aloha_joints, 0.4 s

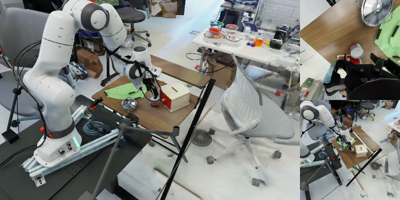R joints 1 29 -9 -131 -2 172 18, 571 -88 92, 20 -9 -97, 41 91 0, 90. Camera -321 -773 975, 61 48 -64, 62 -79 0
[0.018, 0.500, -0.158, -2.290, -0.027, 3.008, 0.322, 0.99]

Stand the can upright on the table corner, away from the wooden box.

[-0.023, 0.675, -0.123, -2.177, -0.016, 3.076, 0.311, 1.00]
